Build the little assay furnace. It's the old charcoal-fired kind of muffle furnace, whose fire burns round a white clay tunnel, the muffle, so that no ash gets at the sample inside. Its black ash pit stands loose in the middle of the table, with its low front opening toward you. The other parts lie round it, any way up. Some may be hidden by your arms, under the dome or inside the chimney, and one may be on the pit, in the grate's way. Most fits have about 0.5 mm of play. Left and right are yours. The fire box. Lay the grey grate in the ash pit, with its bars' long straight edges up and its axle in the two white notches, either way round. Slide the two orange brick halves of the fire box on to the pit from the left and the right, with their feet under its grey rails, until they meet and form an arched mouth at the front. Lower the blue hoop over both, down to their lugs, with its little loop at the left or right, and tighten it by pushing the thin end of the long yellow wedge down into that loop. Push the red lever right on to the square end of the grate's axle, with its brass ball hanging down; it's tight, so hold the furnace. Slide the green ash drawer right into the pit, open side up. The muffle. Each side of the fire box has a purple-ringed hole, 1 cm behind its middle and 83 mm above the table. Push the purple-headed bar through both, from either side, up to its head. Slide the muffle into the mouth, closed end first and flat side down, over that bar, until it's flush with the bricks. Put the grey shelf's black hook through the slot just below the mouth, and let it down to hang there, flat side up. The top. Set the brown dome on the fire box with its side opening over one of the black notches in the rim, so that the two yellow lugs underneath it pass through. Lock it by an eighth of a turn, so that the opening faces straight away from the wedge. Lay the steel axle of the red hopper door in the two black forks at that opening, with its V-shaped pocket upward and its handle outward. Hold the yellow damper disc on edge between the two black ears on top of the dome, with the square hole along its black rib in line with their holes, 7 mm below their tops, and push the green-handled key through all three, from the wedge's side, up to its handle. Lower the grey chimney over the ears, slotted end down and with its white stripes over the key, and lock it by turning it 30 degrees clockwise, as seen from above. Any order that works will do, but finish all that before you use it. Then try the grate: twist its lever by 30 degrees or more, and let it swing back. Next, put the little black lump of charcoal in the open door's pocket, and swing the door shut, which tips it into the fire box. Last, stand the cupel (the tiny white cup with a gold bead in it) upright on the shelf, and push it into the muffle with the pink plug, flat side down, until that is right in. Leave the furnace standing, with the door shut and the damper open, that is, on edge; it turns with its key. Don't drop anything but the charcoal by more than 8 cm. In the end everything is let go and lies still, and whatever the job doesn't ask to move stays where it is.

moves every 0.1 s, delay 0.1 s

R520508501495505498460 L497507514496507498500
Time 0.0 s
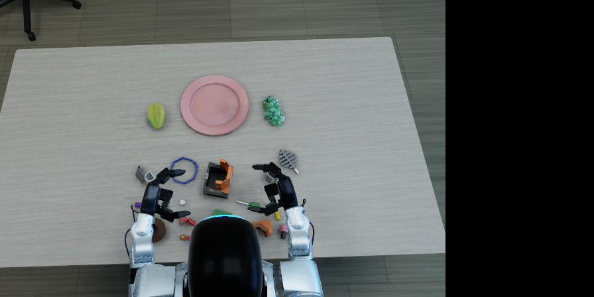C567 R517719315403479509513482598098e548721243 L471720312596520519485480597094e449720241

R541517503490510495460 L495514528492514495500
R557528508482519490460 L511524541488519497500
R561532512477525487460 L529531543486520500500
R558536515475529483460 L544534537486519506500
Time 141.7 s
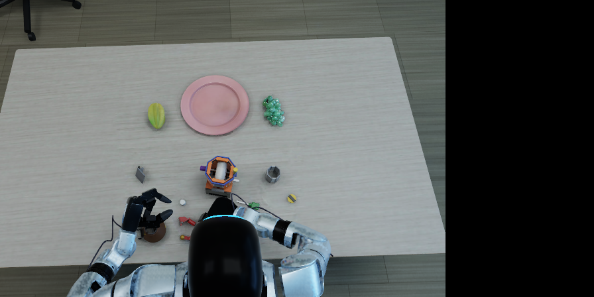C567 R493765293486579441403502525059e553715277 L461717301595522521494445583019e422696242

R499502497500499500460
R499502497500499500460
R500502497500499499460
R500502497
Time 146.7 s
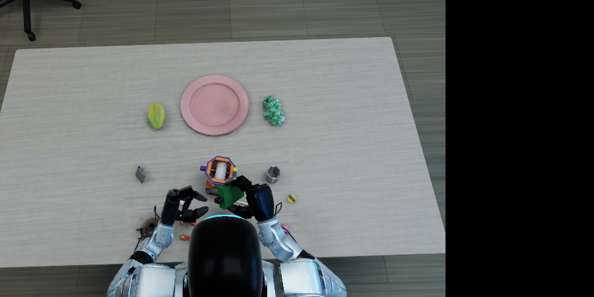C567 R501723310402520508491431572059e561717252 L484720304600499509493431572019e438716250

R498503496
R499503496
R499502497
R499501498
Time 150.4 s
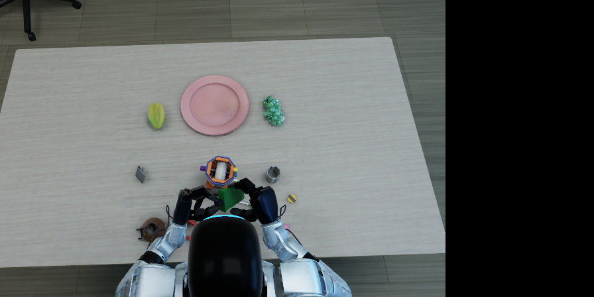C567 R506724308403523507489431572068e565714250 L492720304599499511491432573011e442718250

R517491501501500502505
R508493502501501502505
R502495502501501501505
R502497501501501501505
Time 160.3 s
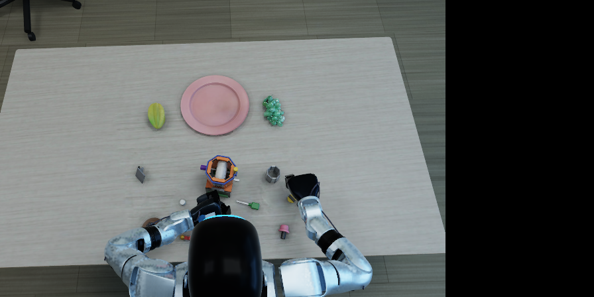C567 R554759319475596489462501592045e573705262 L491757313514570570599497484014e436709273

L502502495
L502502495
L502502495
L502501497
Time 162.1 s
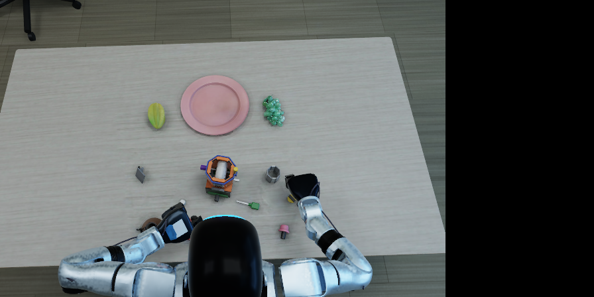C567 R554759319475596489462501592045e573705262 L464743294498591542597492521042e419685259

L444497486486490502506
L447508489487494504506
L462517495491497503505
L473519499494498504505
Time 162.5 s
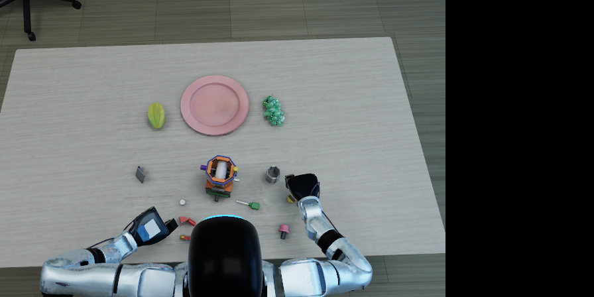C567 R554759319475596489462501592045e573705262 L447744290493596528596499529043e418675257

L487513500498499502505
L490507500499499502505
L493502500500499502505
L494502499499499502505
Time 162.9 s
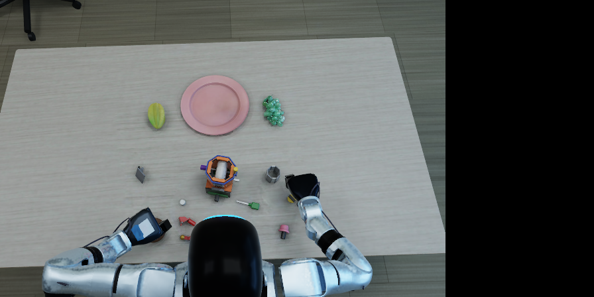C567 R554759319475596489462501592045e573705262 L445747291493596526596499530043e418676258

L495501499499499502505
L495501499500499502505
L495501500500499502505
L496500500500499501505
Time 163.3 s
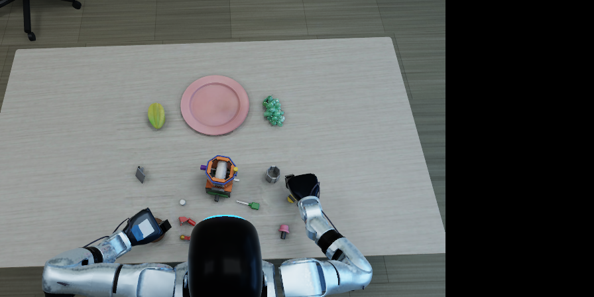C567 R554759319475596489462501592045e573705262 L445747290492596526595500530043e418676258

L497500500500500501505
L499500500500500500505
L499500500500500500505
L500500500500500500505
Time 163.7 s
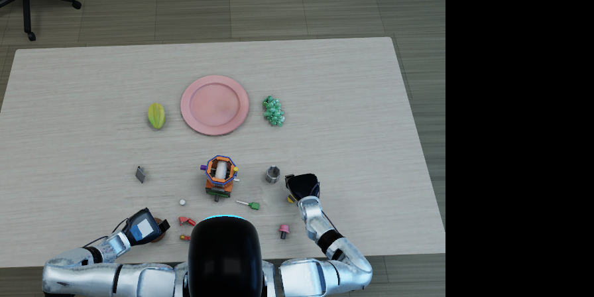C567 R554759319475596489462501592045e573705262 L444747291491596526595501530043e418677258

L500500500500500500505
L500500500500500500505
L500509502500500500505
L499518504500500500505
L498520505500500500505
L497517505500501501505
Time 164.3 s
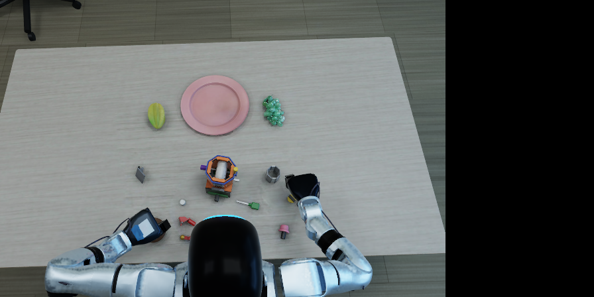C567 R554759319475596489462501592045e573705262 L444752291491596525595501531043e418680258

L498509503500501501460
L499504502500501500460
L500501501500500500466
L500500501500500500470
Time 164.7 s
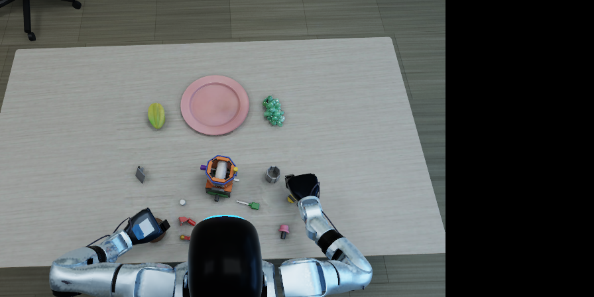C567 R554759319475596489462501592045e573705262 L443754292491596525595501530034e418683258

L501500501501500500470
L501500501501500500470
hold
hold
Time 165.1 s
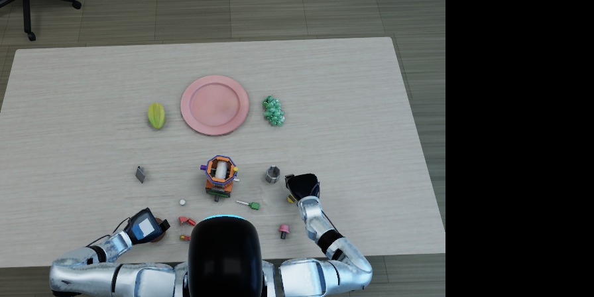C567 R554759319475596489462501592045e573705262 L443754292491596525595501531034e418683258

hold
hold
L500492500
L500484500
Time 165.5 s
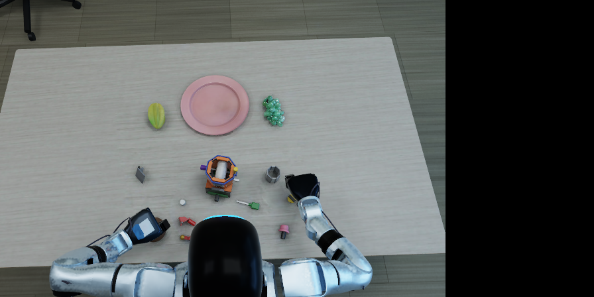C567 R554759319475596489462501592045e573705262 L443754292491596526595501530034e418681258

L500471500
L501463501
L503468500
L505478500
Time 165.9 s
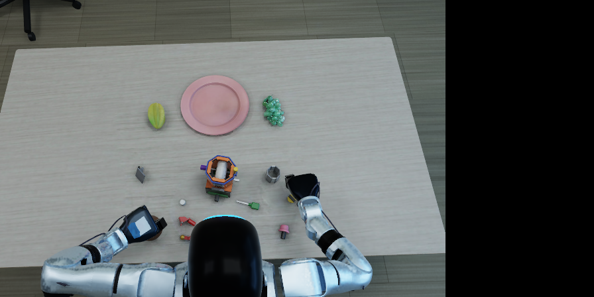C567 R554759319475596489462501592045e573705262 L442743292489596526595503530034e418673258

L504489501
L501494502
L501497502
L500497502
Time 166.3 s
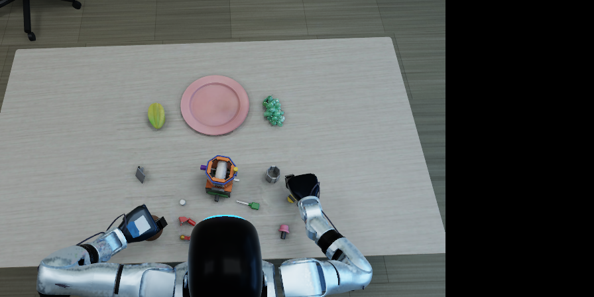C567 R554759319475596489462501592045e573705262 L443741291490596525595502530034e418670257

L500498502
L499498502
L500498502
hold
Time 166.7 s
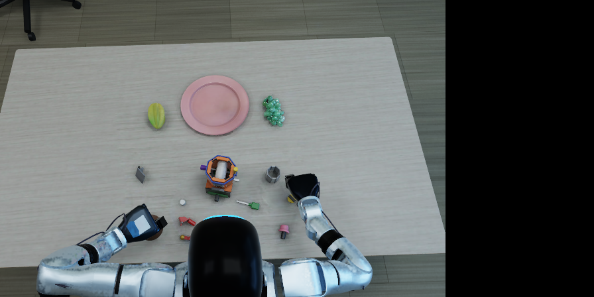C567 R554759319475596489462501592045e573705262 L443741292491596526595501530034e418670257

hold
hold
hold
L509482507501501501490
L519465514502501501490
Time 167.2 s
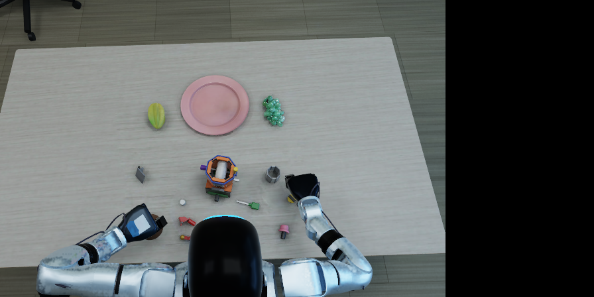C567 R554759319475596489462501592045e573705262 L443739293490596526595501530034e419668257

L535456525505500501490
L547459529506499500490
L554464534506497501490
L554467537507494501490
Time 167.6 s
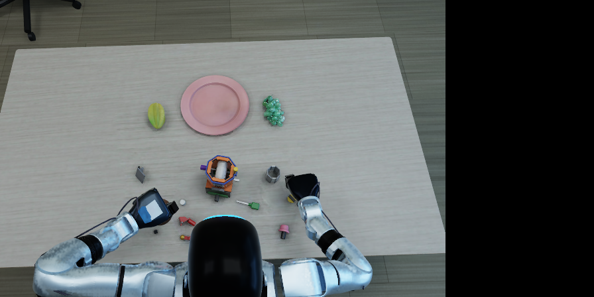C567 R554759319475596489462501592045e573705262 L457725303488594533595502531034e420667260

L555471539505490500490
L552473541505487500490
L552477543501485499490
L549480545499483499490
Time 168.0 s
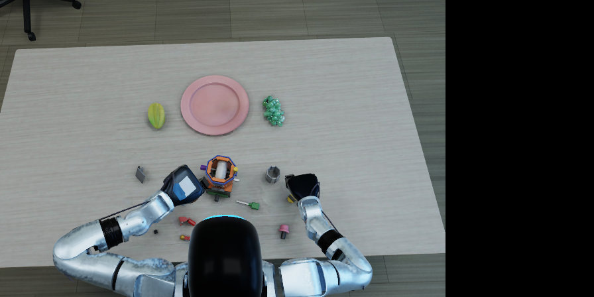C567 R554759319475596489462501592045e573705262 L478716317487593534591498540034e424682273

L545492543493483498490e553534554
L541501541490484498490e555522543
L526509530492488498490
L513510522497492499490
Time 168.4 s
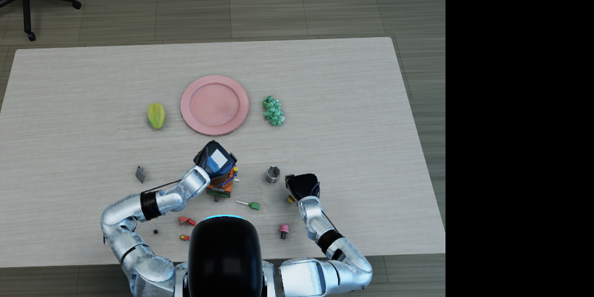C567 R554759319475596489462501592045e573705262 L494716329486597521584501554034e438694289

L503507511500496500490
L504499506
L503494504503500499490
L504493503503500499490
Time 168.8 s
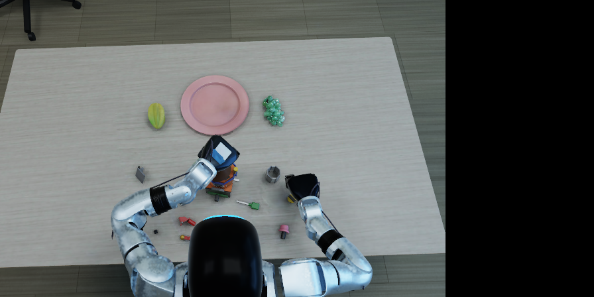C567 R554759319475596489462501592045e573705262 L494719331484597517582503558034e442695291

L504493503503500499490
L504493503503500499490
L503493503503500499490
L502494502
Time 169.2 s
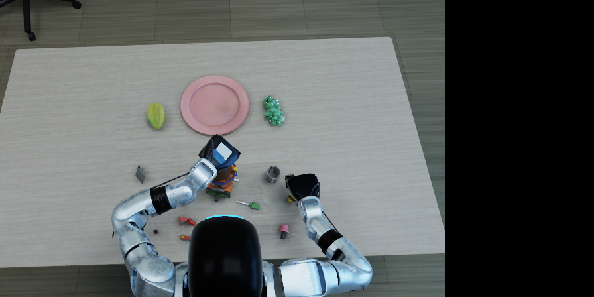C567 R554759319475596489462501592045e573705262 L495719332484597519582502558034e442695291

L501496501
L501497500
hold
hold
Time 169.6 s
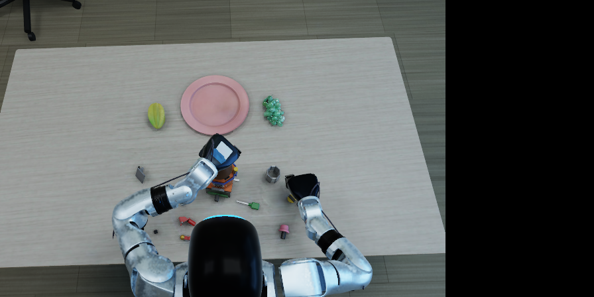C567 R554759319475596489462501592045e573705262 L495718332485597520582501558034e443695291

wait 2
L501503501
L502506501501500501490
L502509502
L501511501501500502490
L500509500
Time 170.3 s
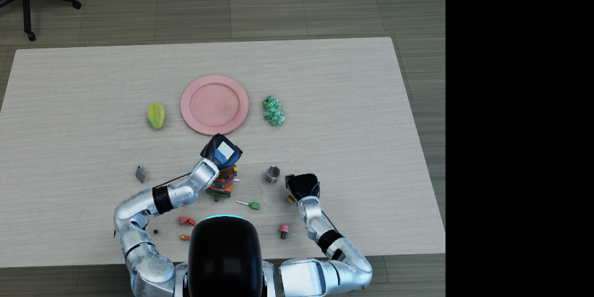C567 R554759319475596489462501592045e573705262 L496719333484596521582500558034e443696291

L500506499
L500504499
L500504499
L500504499
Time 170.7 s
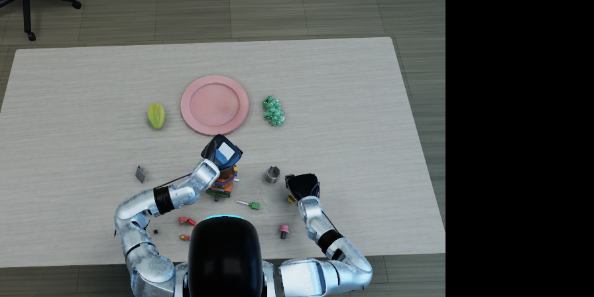C567 R554759319475596489462501592045e573705262 L496720333484596522582501558034e444696291

L499504499
L500503499
L500502499
hold
hold
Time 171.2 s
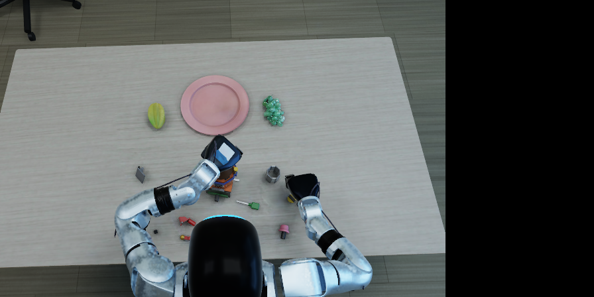C567 R554759319475596489462501592045e573705262 L496720333484596521582501558034e444696291

hold
L500501500
L500502500
L500503500
L500503500
L500503500
L500503500
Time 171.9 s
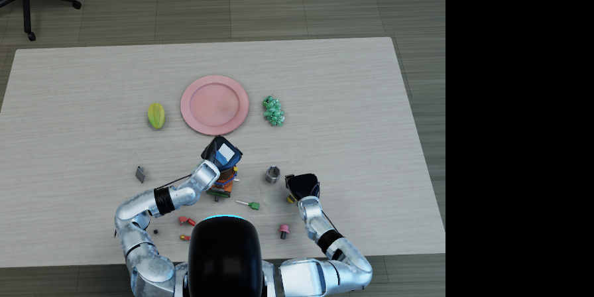C567 R554759319475596489462501592045e573705262 L496722332484596521582501558034e444697291

L500504500
L500504501
L500505501
L500505501
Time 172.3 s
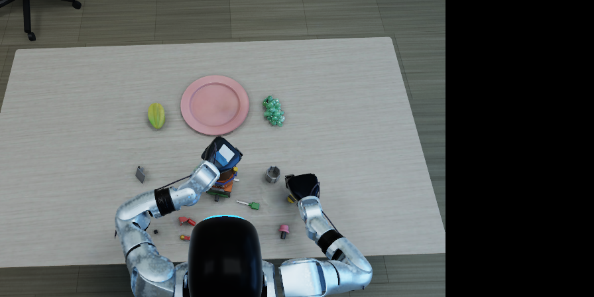C567 R554759319475596489462501592045e573705262 L496723332484596521582501558034e444697290

L500503500
hold
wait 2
L500501500500504501490
L500501500500508501490
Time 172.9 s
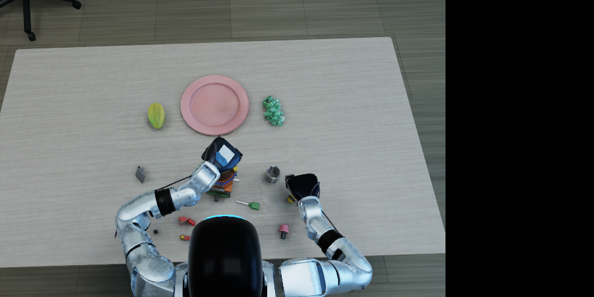C567 R554759319475596489462501592045e573705262 L496724333483596521582501557034e444697290

L500501500499511500490
L500501499499511500490
L500501499499511500490
L501501498499512500490
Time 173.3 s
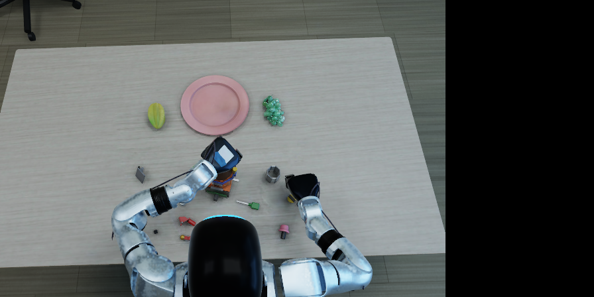C567 R554759319475596489462501592045e573705262 L495724333486596525588501547034e442696290

L501501498498512500490
L501501498498512500490
L501501497498512500490
L501501497498512500490
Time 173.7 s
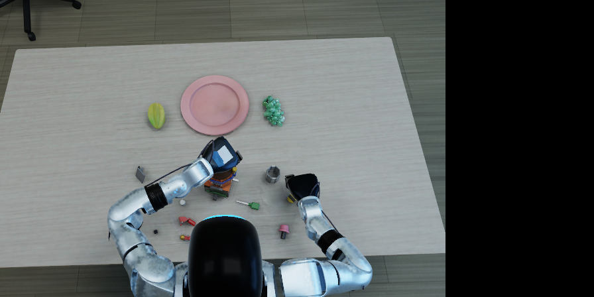C567 R554759319475596489462501592045e573705262 L495724333489596527594501535034e440694290

L501501497498512500490
L500501497497511500490
L500501497498507500490
L501501497498503500490
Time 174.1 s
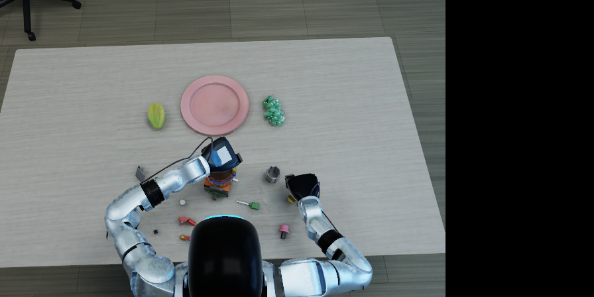C567 R554759319475596489462501592045e573705262 L495724333492596528597501523034e439692290

L501501497
L501501497
L501501497
L501501497
L500501498
hold
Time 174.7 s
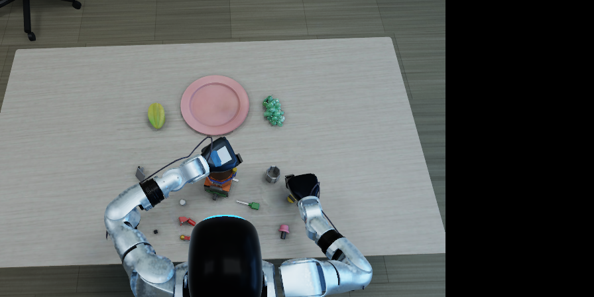C567 R554759319475596489462501592044e573705262 L495724333492596527597501523034e439692290

hold
L500501499499504500490
L499501499499508500490
L499502500499511500490
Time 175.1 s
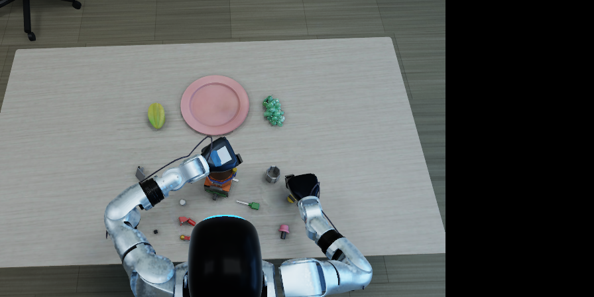C567 R554759319475596489462501592044e573705262 L495724333493596527598501520034e439691291

L498502500499511500490
L498502500499511500490
L498502500500511500490
L498502500500511500490
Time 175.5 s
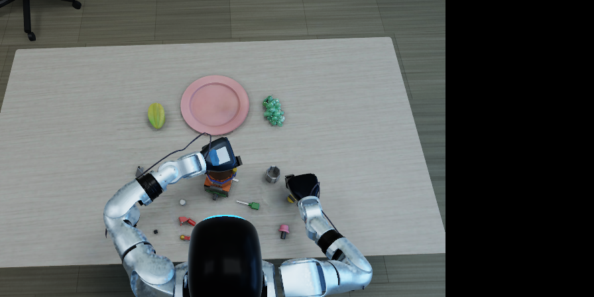C567 R554759319475596489462501592044e573705262 L495724333497596527600501506034e440689292

L498502500500510500490
L498502500500510501490
L498502500500510501490
L498502500500511501490
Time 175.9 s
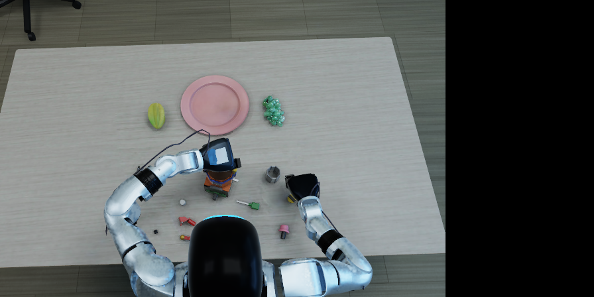C567 R554759319475596489462501592044e573705262 L495724333501596527600501494034e441687293

L498502500500511501490
L498502500500511501490
L497503500500511501490
L497503500500510500490
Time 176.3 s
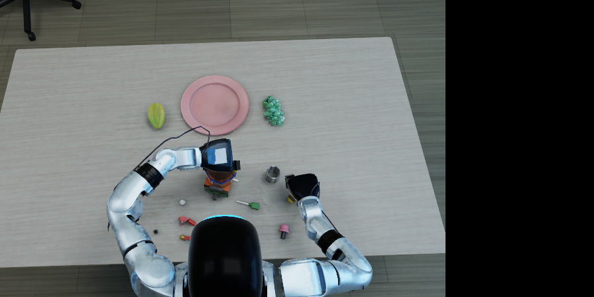C567 R554759319475596489462501592044e573705262 L495724332504596528598501480034e443685295

L497503500500509501490
L498503501499505501490
L498503501
L498503500
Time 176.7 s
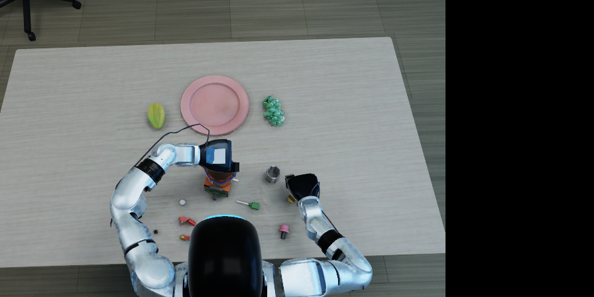C567 R554759319475596489462501592044e573705262 L495724332506596527596501473034e444684296

L498502500
L498502500
L498502500
L498502500
L498502500
L499502500
L499502500
L499502500
L499502500
hold
L499502500
L499502500500500501514
L499502500500500501514
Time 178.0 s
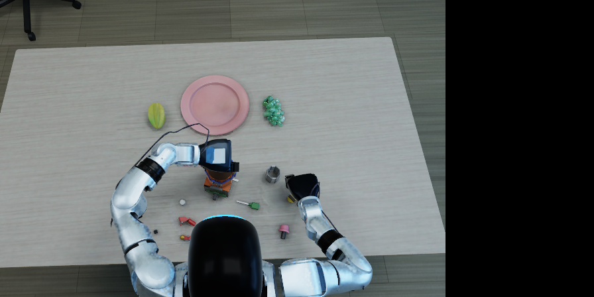C567 R554759319475596489462501592044e573705262 L495724332507596527596501473034e445684296

L499502500500500501512
L499500501500499500507
L499498502501499499506
L500498502501499499505
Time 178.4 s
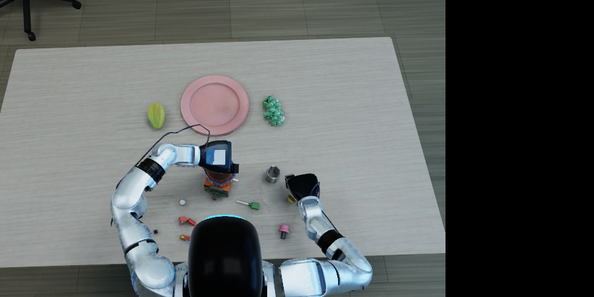C567 R554759319475596489462501592044e573705262 L494725332505596526596502472038e445684296

L500498502501499499505
L500489500501499499505
L499480497500499499505
L500476496500500498505
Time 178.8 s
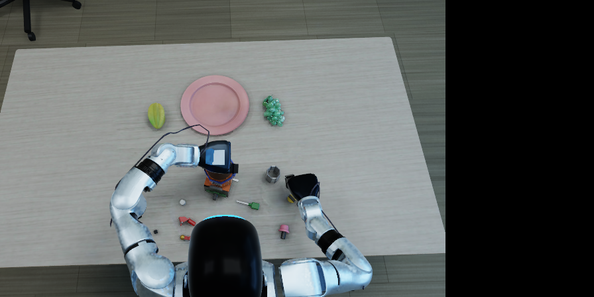C567 R554759319475596489462501592044e573705262 L493724331503597526596504473038e444684296

L503474496500501497505
L504480498501501497505
L505487499501501497500
L505491500501501497500
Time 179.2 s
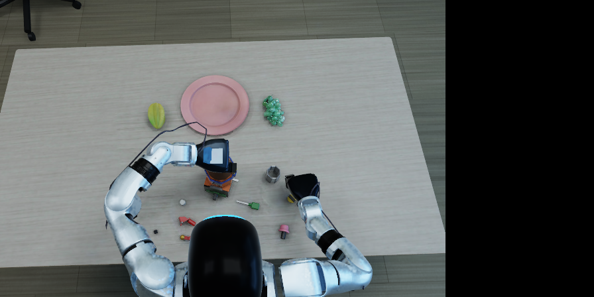C567 R554759319475596489462501592044e573705262 L493719330503597525596504473039e442682295

L505492501
L505492501
L505492501
L504494501
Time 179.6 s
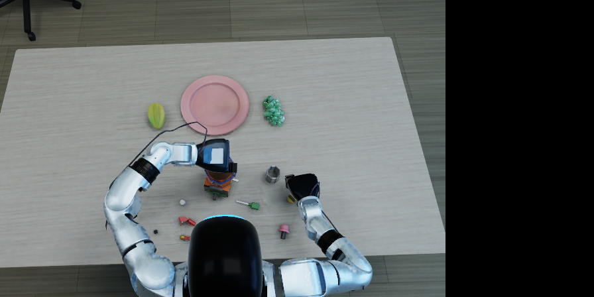C567 R554759319475596489462501592044e573705262 L493718330504597525596503473039e442681295

L503496501
L502497500
hold
hold
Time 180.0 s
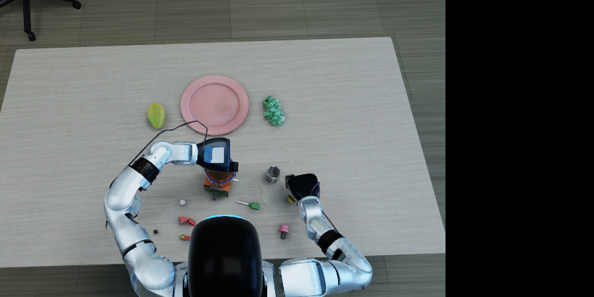C567 R554759319475596489462501592044e573705262 L494717330506596526596501472039e442681295

hold
hold
R498509500
R496517499500501500500
R496520498
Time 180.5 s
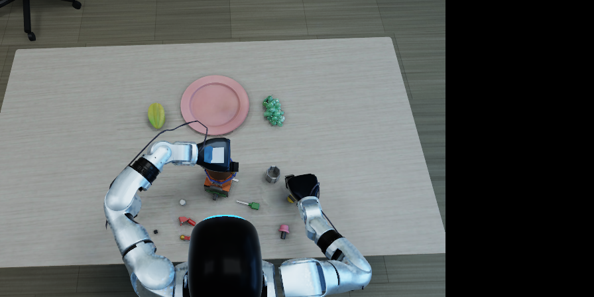C567 R553762319474596489463501593044e572706262 L494717330506596526596501472039e442681295

R496517498
R498510500500500499460
R498505500500500499460
R499501500501499499468
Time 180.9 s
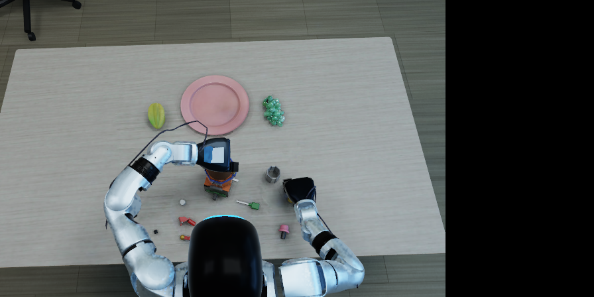C567 R553766319475596489463501593025e570709262 L494717330506596526596502472039e442681295

R498501500501499500478
R498501500500499500478
R498501500500500500478
hold
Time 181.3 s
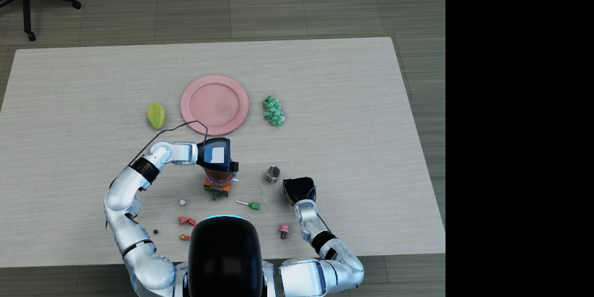C567 R552766319475596490463501593025e570709262 L494717330506596526596502472039e442681295

hold
hold
hold
R499492499
R499484499
